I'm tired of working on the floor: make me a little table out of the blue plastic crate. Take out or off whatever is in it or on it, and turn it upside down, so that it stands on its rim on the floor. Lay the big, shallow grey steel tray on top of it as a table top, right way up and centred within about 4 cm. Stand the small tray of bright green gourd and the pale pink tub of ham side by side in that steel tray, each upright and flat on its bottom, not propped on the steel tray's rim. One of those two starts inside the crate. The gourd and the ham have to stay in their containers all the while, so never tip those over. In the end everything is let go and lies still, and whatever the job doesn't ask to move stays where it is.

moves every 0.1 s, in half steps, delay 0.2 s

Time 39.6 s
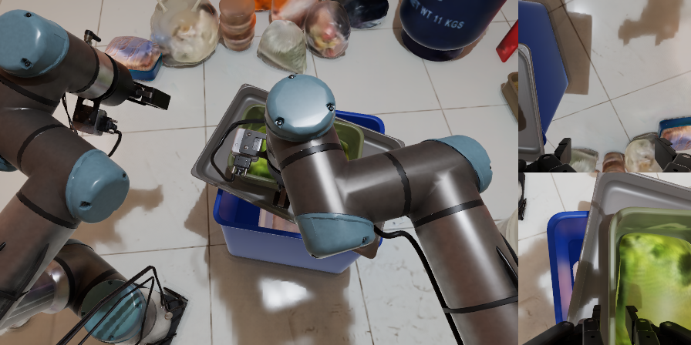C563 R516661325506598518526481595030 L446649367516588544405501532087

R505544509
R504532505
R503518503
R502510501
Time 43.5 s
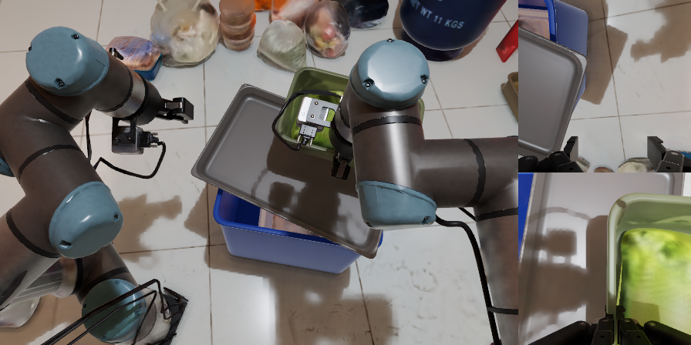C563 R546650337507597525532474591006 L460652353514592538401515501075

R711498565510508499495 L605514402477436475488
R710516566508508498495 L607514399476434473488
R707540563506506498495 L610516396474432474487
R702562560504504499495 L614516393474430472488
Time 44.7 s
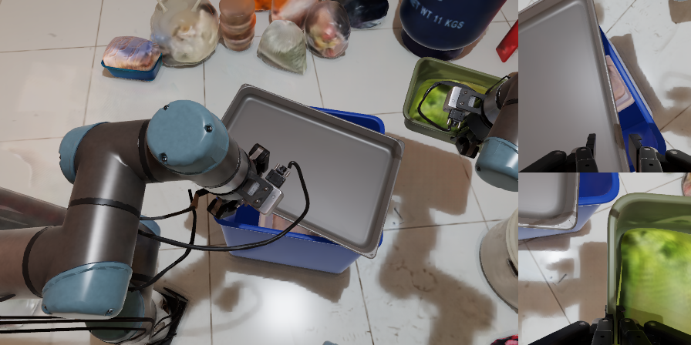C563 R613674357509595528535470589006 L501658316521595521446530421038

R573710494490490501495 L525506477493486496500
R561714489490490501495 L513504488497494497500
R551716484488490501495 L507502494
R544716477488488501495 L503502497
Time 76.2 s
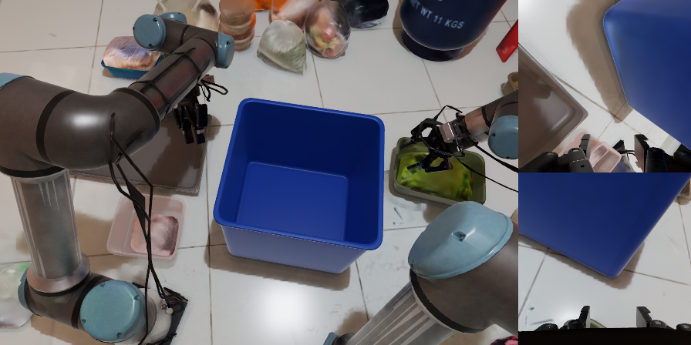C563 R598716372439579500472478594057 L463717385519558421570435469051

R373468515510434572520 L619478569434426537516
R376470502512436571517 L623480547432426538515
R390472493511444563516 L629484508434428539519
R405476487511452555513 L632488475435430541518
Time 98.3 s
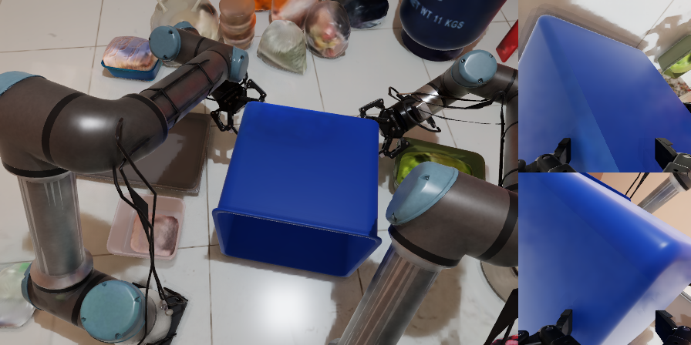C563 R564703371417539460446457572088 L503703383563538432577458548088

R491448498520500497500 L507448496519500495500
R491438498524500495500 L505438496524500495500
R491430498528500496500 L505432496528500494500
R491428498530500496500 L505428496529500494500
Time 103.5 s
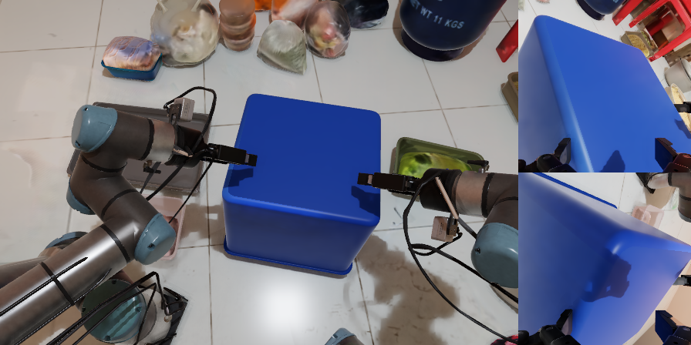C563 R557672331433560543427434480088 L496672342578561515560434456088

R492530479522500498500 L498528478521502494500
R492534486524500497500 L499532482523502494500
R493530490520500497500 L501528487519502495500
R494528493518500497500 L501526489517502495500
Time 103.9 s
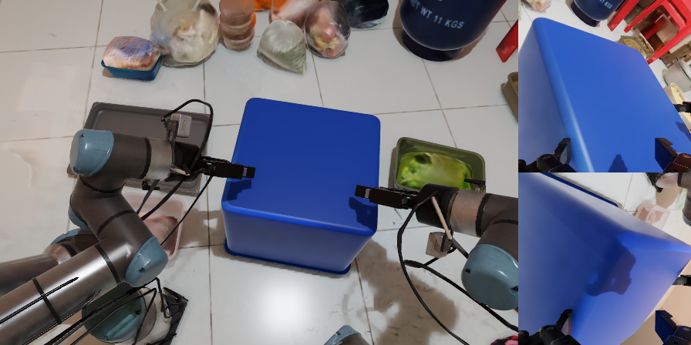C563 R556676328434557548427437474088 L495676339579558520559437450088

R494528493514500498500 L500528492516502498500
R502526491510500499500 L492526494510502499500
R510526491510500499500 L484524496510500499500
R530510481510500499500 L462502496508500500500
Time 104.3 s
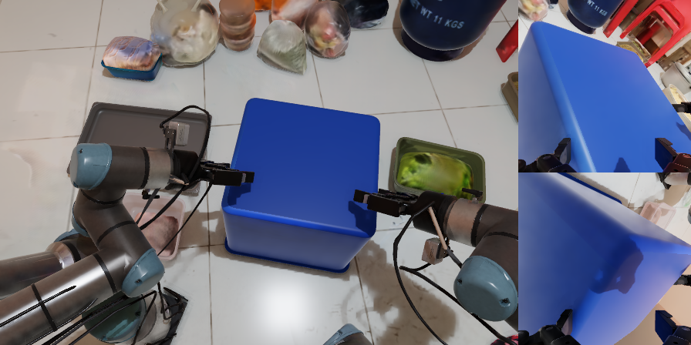C563 R556677327434555551426440471088 L495678339580555524558439446088

R551488473506500500500 L441480496
R570452460 L419448492
R582420452 L404420485
R565428459 L424426488
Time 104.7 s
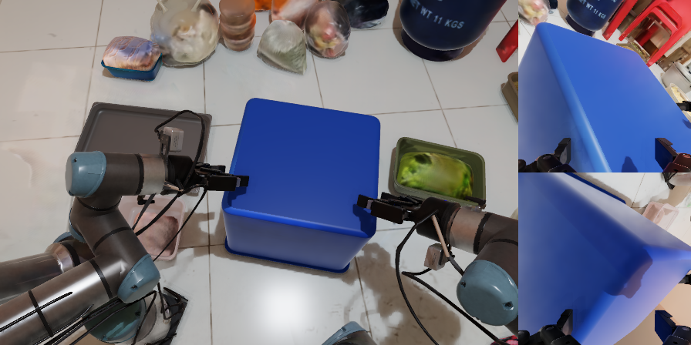C563 R560678325434553553426441468088 L490678338580554525558441444088

R543446469 L447444488
R522468481 L471466492
R510484491 L488482495
R503492495 L495492497
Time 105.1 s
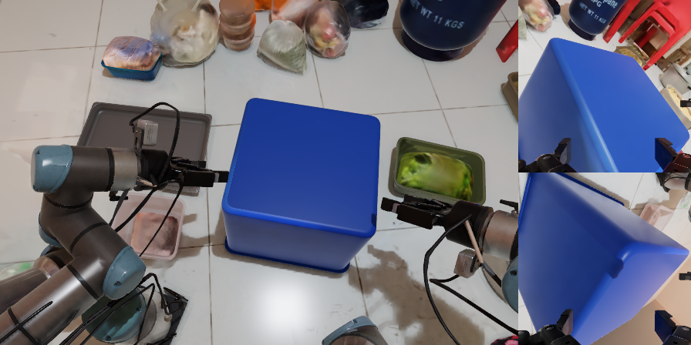C563 R567670321434553554426441468088 L482670337580554525558441444088

R501496498 L498496499
hold
hold
hold
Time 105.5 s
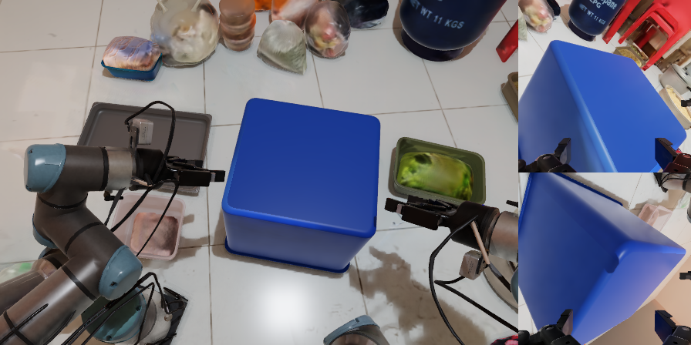C563 R568669320434553554426441468088 L481669336580554526557441443088

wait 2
R521516509499492490500 L488512522499502502500
R542532517500482479500 L477526544498504507500
R577560530500466463488 L454552581497508513492
R606582543500452448488 L434570614499512519492
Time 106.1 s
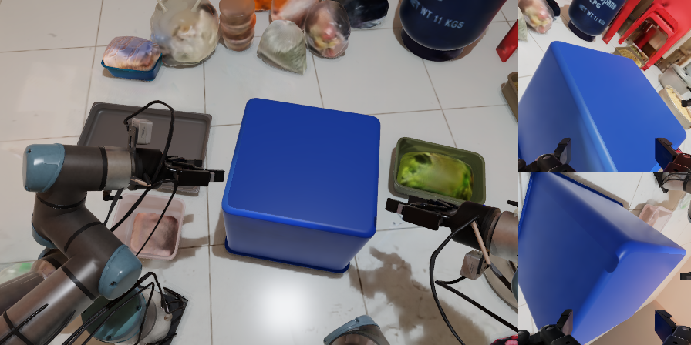C563 R569669320435555552425442467088 L480670338580554525558441443088

R629602553501442437480 L418588639498516523487
R641616560503436429480 L406598655499520525487
R647628567504432424479 L399604665497524526489
R648634569503432422484 L394608669497528528490
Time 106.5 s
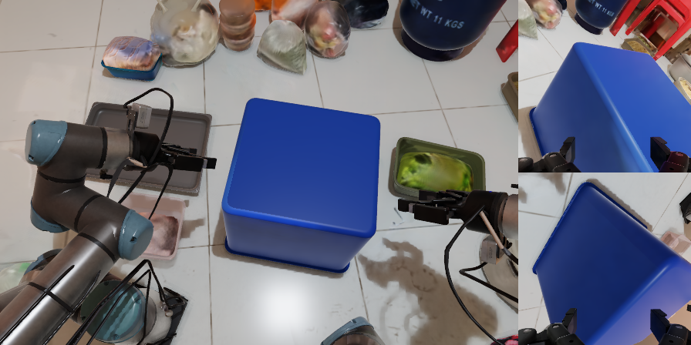C563 R582679325439569540422459452075 L473678351576561521560446440080

R645640572505432420480 L390610670498534530489
R643644574504432418483 L389612668496538530490
R639646575504434418480 L387612669497546532489
R638646578504434418483 L387614667497550534489
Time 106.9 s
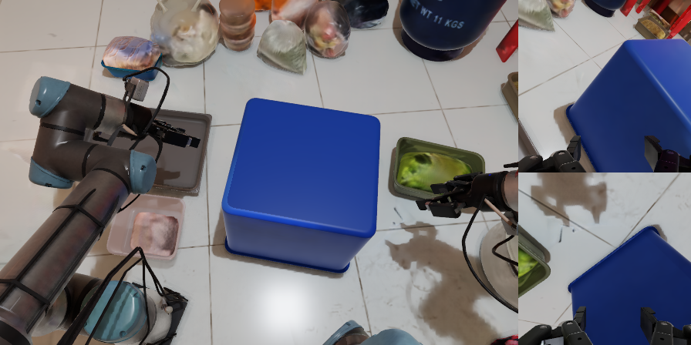C563 R600695333456586526430485430059 L460690372570571511558453433070

R636644576504436418481 L386614665497558534488
R632644577504438418484 L386614665498562536489
R616628567502446427485 L386614665498570538489
R600612559503454435488 L386614665501574539489
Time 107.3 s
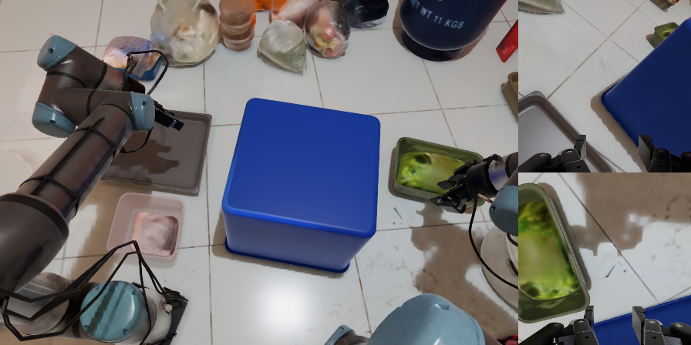C563 R617713342482596519451508413042 L447703392560580497549460422059

R570580541502468456493 L386614665501580539489
R542552524500478471495 L386614665501584541489
R520530513500488485500 L388612662503586541489
R508516506500494494500 L389610662503588541489
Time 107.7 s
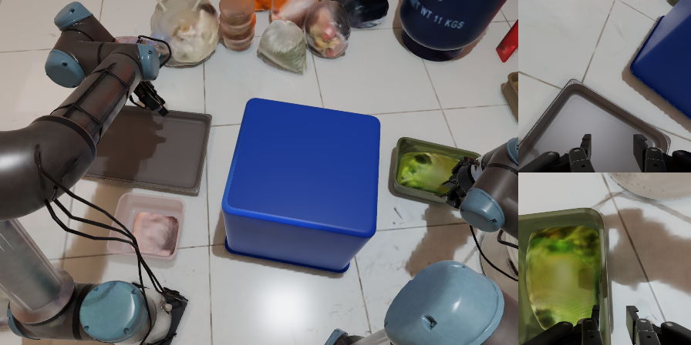C563 R628725349503598519470519406030 L433716412542589481528467410048

R501510502 L403598643504578536492
R498506501 L415586626503570532492
R498506499 L442562589503550524500
R498504499 L464540556502532514500
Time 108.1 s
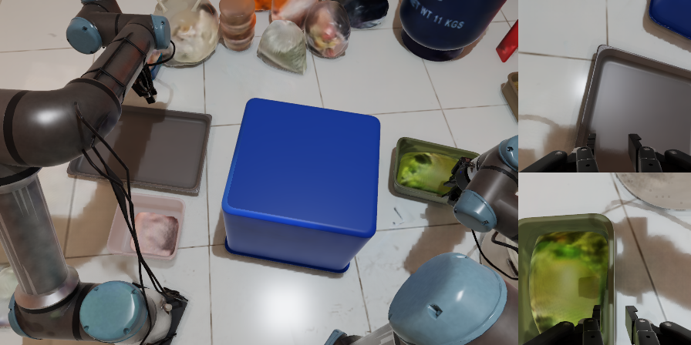C563 R630726350505598519473520406030 L421729431519594472501472404037

L481524530500518508500
L492514515499508504500
L496508507
L499506502
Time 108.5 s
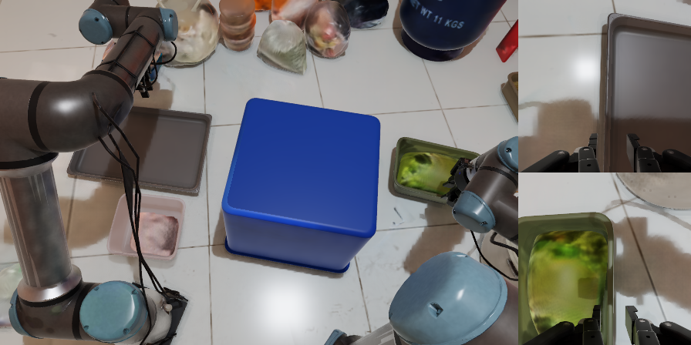C563 R629727350505598519474520406030 L416733438510595471490472404034

L500504500
hold
hold
hold
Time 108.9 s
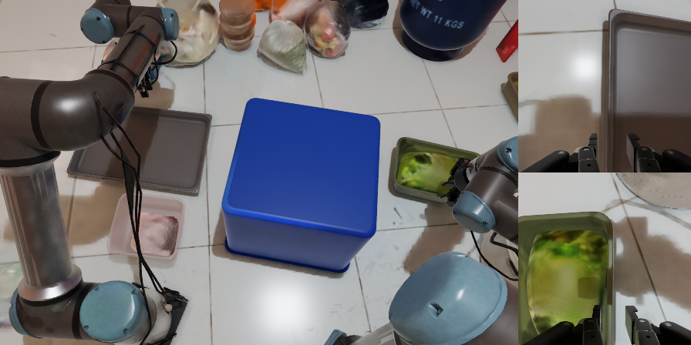C563 R629727349505598519474520406030 L416734438509595471490472405034

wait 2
R504520507 L506524492502502499500
R507544510 L510546485
R510564514 L515564481
R510580514498500499500 L516574477
R506578513 L514570477
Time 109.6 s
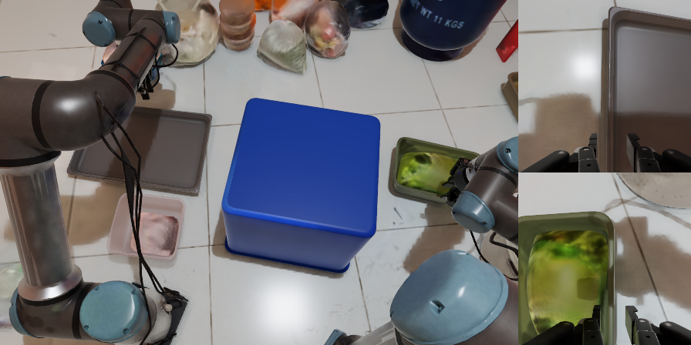C563 R630730350505598519473520406030 L417737437509595471489472405034

R505572511 L511566480
R503566510 L507560481
R501562510 L506558484
R500546506 L505544488
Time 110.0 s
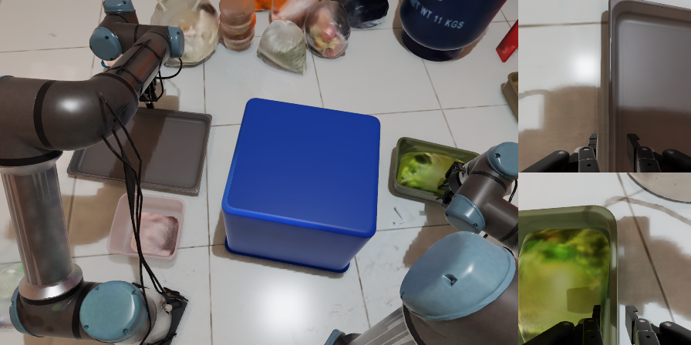C563 R631738352506598519473519406030 L418746434509595471489472405034

R499532504 L504530493
R499520502 L503516495
R498512501 L501508498
R498508499500500500470 L500504500500502500466
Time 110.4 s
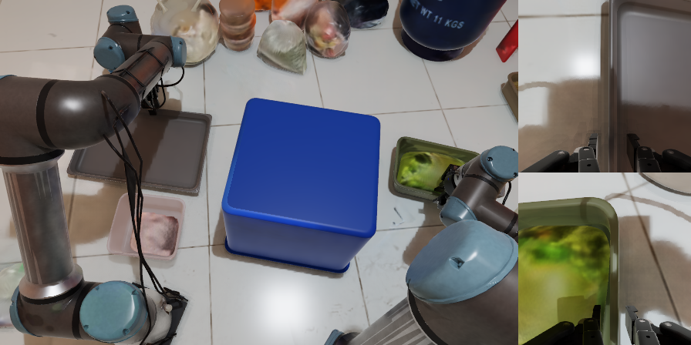C563 R631743353506598518473519406030 L419750433509595471489472405034

R498504499500500500470 L500502500500502500466
R498504499500500500470 L500500500500502500466
hold
R499502498500500500480 L498498501500500500482
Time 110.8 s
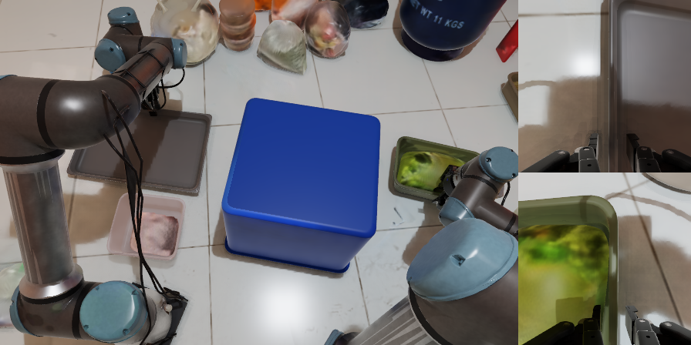C563 R631744353506598518473519406020 L419751433509595471488472405019

R499502498500500500494 L498498501500500500494
R499496498500500500495 L498498501500500500494
R499496498500500500495 L498498501500500500494
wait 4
L500490500494500500494
L500480500488500501494
L501470498480500502494
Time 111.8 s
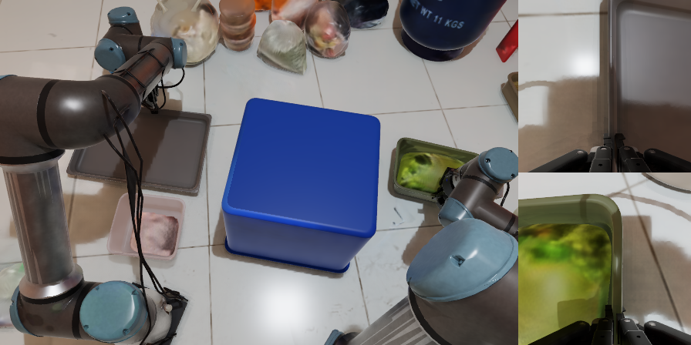C563 R631744353506598518473519406006 L419751433508595471488472405006

L501464496476500503495
L501460496472500504495
L501458496472500504496
R501486502 L501468496478500502496
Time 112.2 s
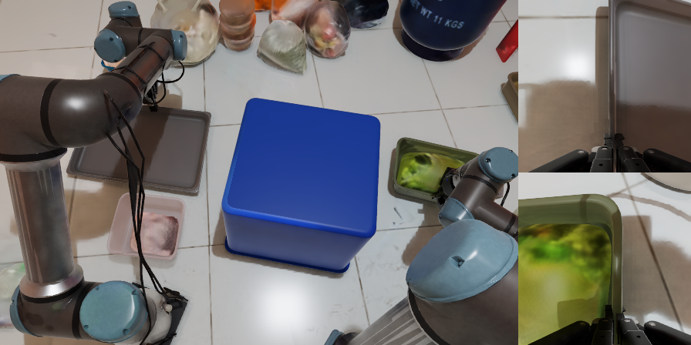C563 R631743353506598518473519406006 L419747433508593463488464407005

R501470504 L501478496484500502496
R501456504 L501488498490500501496
R501446504 L501494498
R501456504
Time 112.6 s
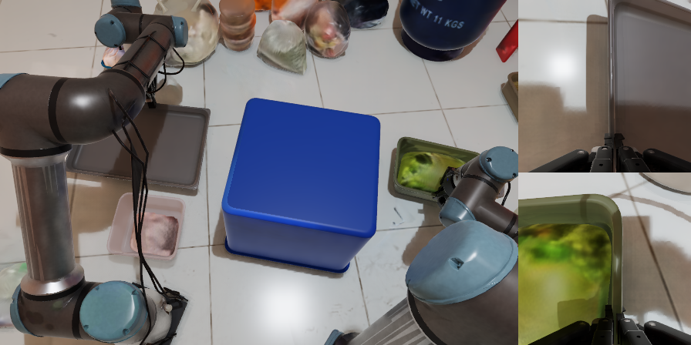C563 R631741353506598518473519406006 L418743432507589456489456411005

R501470502
R499482502
R498492501
R498496501
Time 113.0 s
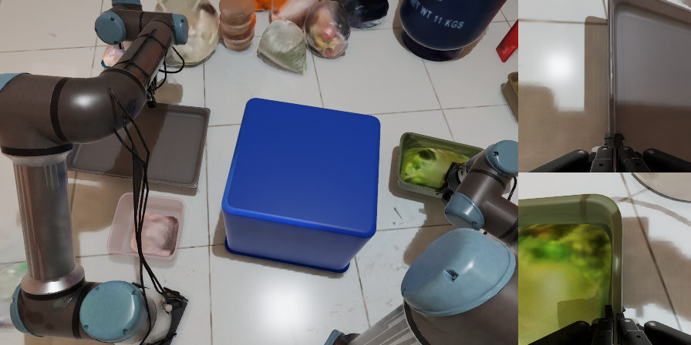C563 R631736353506598519473519406006 L418743432507589454489455411005

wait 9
L509474495499502498496
L518448489
L534402480496506493496
L549364474495508491496
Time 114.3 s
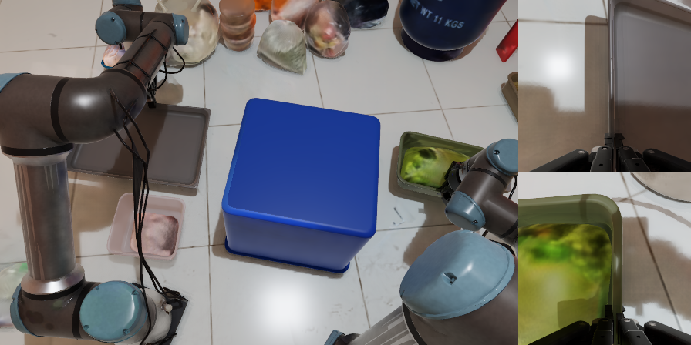C563 R631736353506598519473519406006 L419742432507588454488455412005

L559334467494508487496
L568314462494510485496
L576304458494510485496
L581300455494510485496
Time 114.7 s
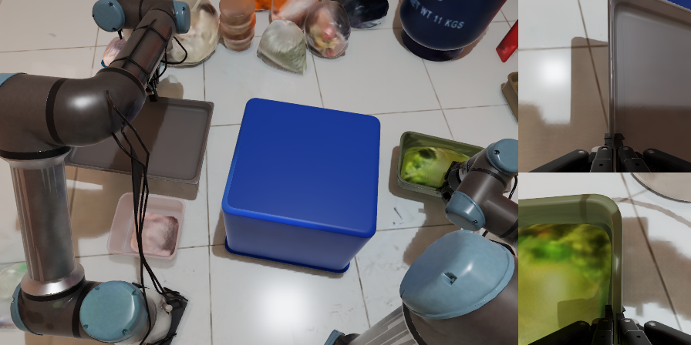C563 R631736353506598519473520406006 L425726428509587452484453413005

L588302450494510487496
L593304447494510487496
L605312444495510489496
L614318439495508489496
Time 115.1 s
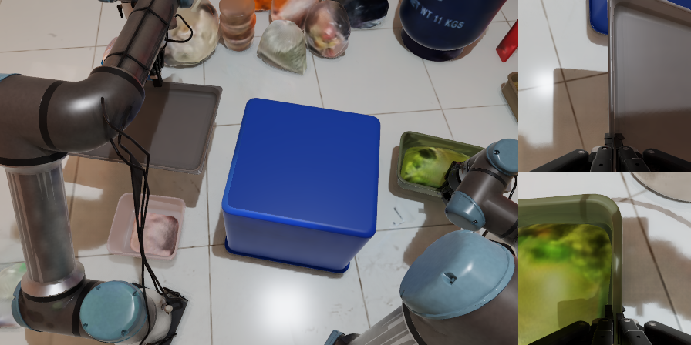C563 R631736353506598519473520406006 L435703423512585449478452415005

L629334433495508491496
L640346430496506493496
L655368423499504496496
L667384420
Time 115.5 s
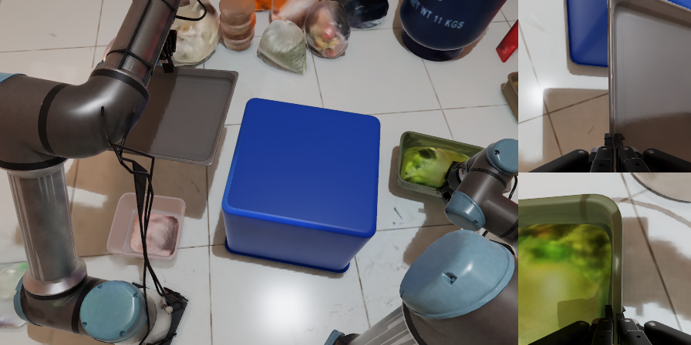C563 R631736353506598519473520406006 L449682416514583446473451417005

L678408417503500503496
L686426417504498505496
L694444415504496507496
L696460414505494509496
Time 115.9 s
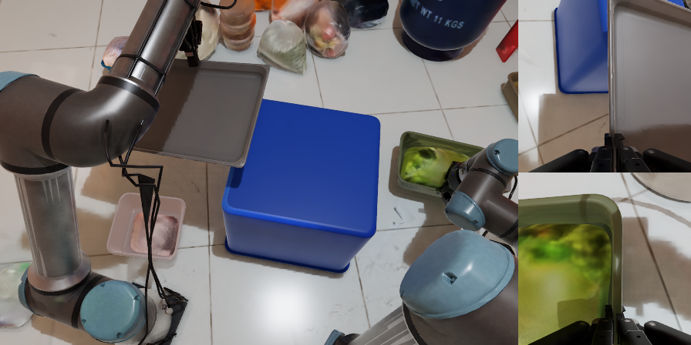C563 R631736353506598519473520406006 L469669406513583446472451417005

L700474415507494510496
L700482415508492512496
L702490414508492512496
L702496414508492514496
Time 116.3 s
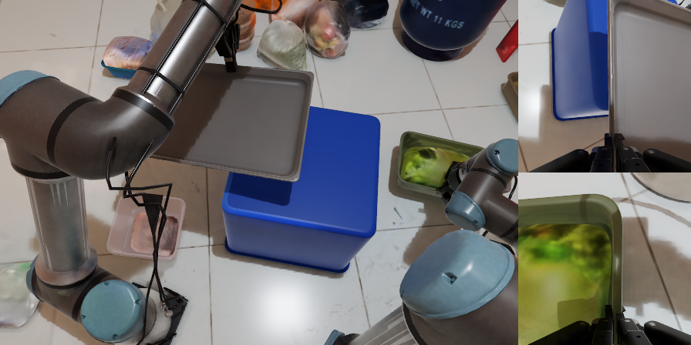C563 R631736353506598519473520406006 L493664397511585449476452416005

L701500417508492514496
L699502417510492514496
L669522430508492512496
L640540444507494509496
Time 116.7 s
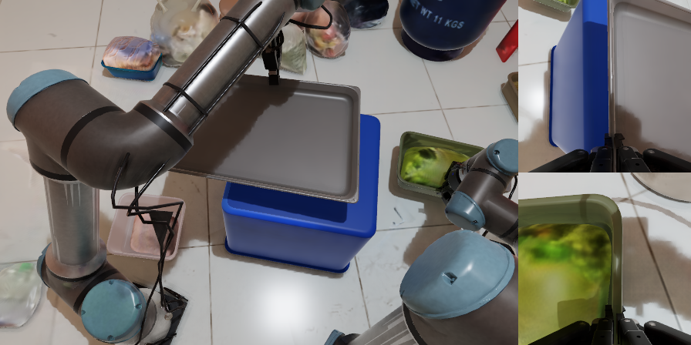C563 R631736353506598519473520406006 L517664387507587452482454413005

L596552463504496505496
L558560478
L532558487
L517552493
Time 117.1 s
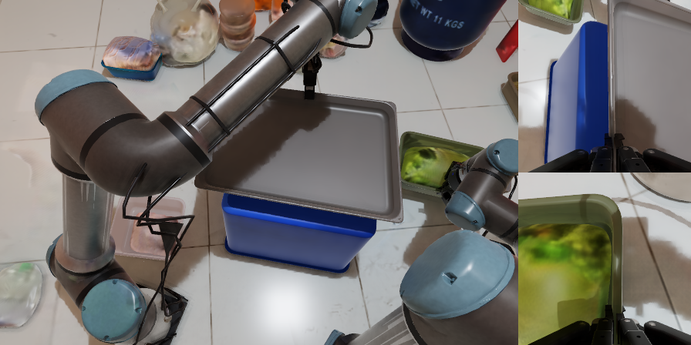C563 R631736353506598519473520406006 L533668380505589454485456412005

L507538496500500500518
L504524499500500500518
L502512499500500500518
L502504499500500500518
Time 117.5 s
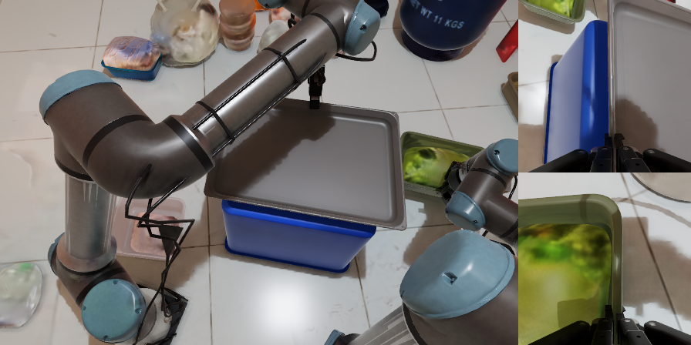C563 R631736353506598519473519406006 L535674380505589454486455412005

L500502500500500500505
hold
hold
hold
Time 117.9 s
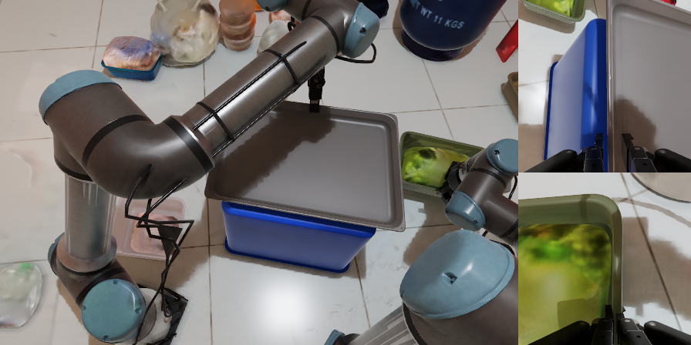C563 R631736353506598518473519406006 L535675379505589454486455412023

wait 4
R491472505502510499495
R479446508502522499495
R462398513503542497495 L499476513
R447358519505560495495 L496450524
R433326521506572492495 L462428529502498501500
R425306521506580492495 L427416529
R417296521506584492495 L377422514505498503500
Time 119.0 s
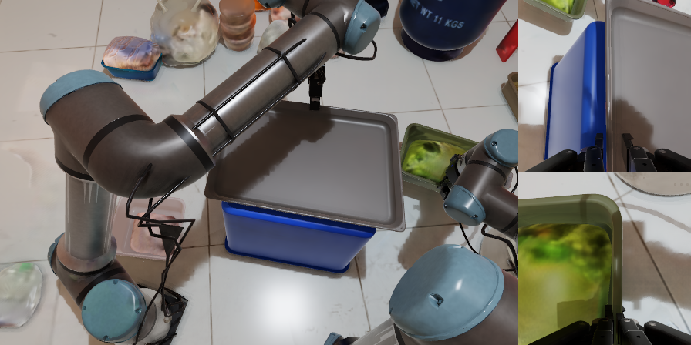C563 R626724355510598518456521412006 L534671381505589454486455412023

R412290520507586494495 L336430500507498502500
R407288518509586493495 L307444485509498504500
R404288514509584495495 L289460474509498504500
R395292511509582495495 L281482466510498506500
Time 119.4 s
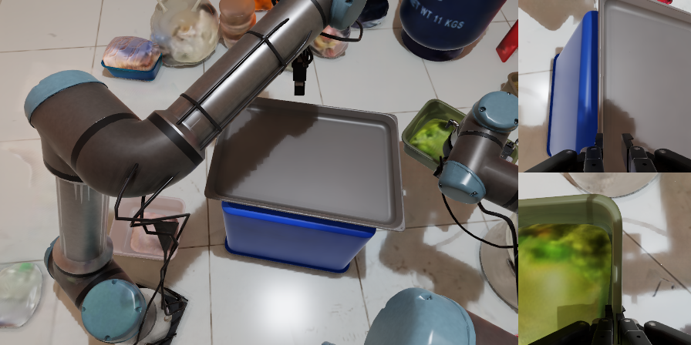C563 R616700357519597515429524433006 L519662383505590456487457410023

R390294508507580496495 L277500461510500506500
R376304503508578498495 L282532455512500505506
R365312498506576498495 L288558449512500505506
R345332489506570500495 L302592445512500505507
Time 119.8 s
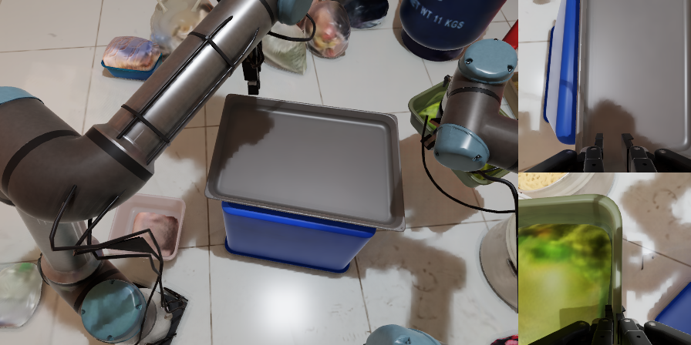C563 R604676359525596510412526462006 L493660379503592460488461409023

R331352483504566501495 L315616442512500505507
R312386474503558503495 L331640439514502504500
R300414467501550504495 L345658437514502504500
R289452459500542506495 L358670438514502504500
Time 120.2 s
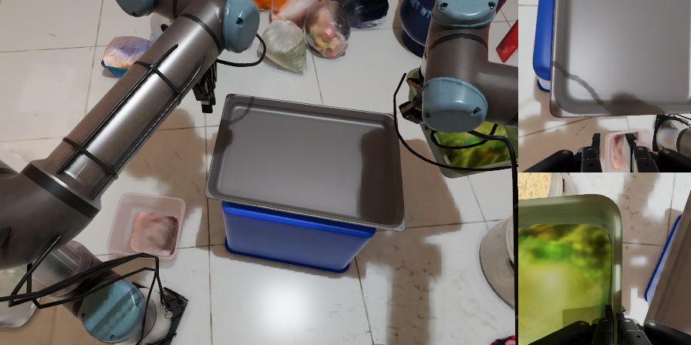C563 R585656358526596505404527489006 L470671372501594465489465407029

R284480455500534506495 L368680437514502504500
R285506452498528509495 L375686437512502505500
R287524450498522509495 L380688436511504503500
R311530455498518507495 L385688437511504503500
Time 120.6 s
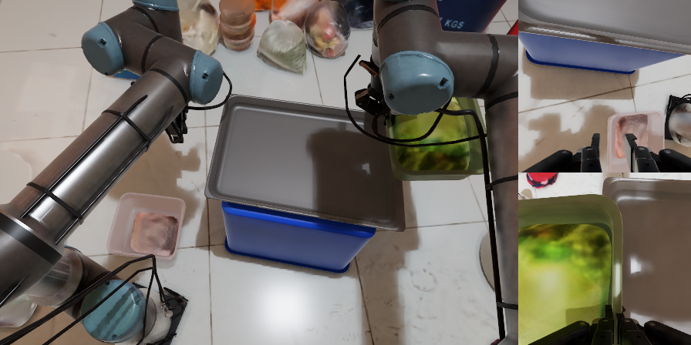C563 R560651353524597500403524506006 L453691365500596470489471405029

R335534459498514507495 L387686438511504503500
R384524472499508504495 L399666445511504503505
R426516481 L413646450509502504505
R459510489 L438602463507502502505
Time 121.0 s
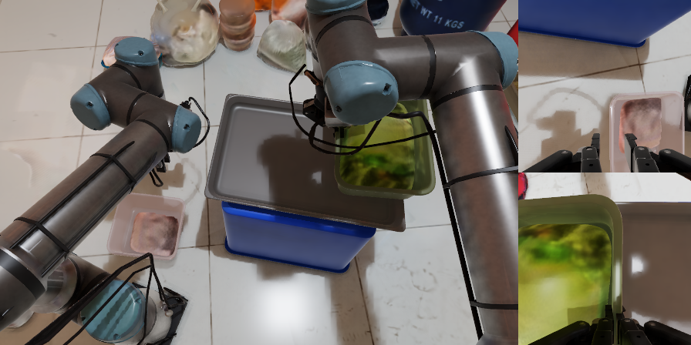C563 R538654348521598498403521513006 L439713358498597475487475404029

R479506493 L460566476504500501505
R491504496 L478536488
R496502499 L488518493
L493508498
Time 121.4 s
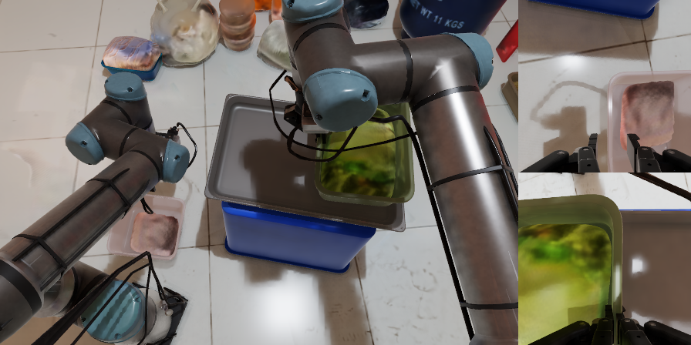C563 R533655347520598498403520514006 L432725354497597478487478403035

L498504499
hold
hold
hold
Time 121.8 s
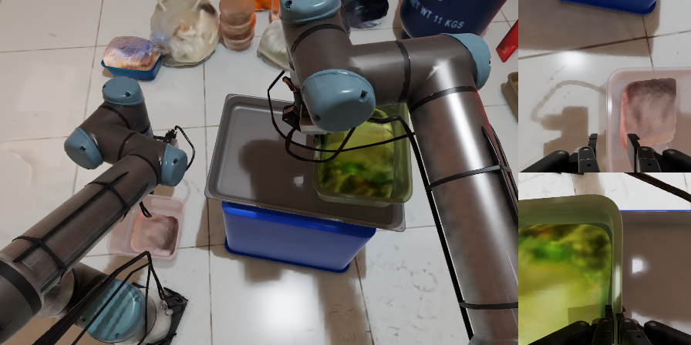C563 R532655347520598498403520514006 L432726353497598478487478403035

hold
R501518496 L499522496
R497538490498502501495 L500546492
R497548490 L499566488
R497550490 L498576484
R498546492 L500572484
R498542494 L500566484
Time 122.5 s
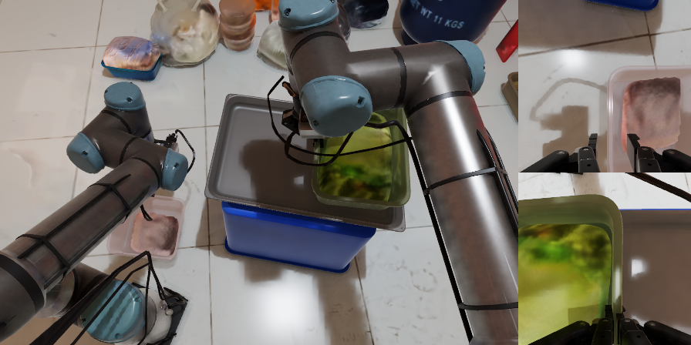C563 R532660346520598497403520514006 L431732352497598478487478403035

R499538496 L500560485
R499536498 L499556488
R498526499500500500514 L499542490
R498516499500500500514 L500528494
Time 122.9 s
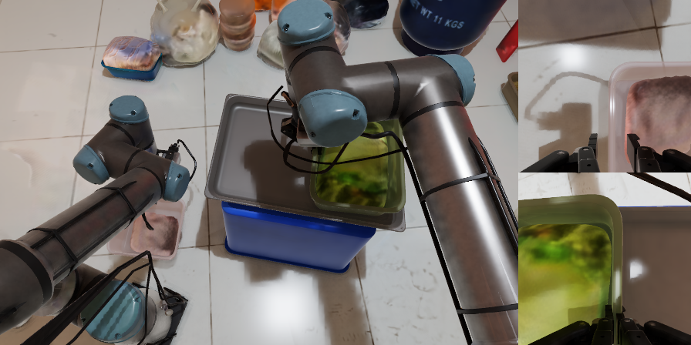C563 R532665346520598497403520514006 L431739351497598478487478403035

R498508499500500500514 L501516496
R499504498502500499514 L501508498
R499502498500500500508 L501504498
hold
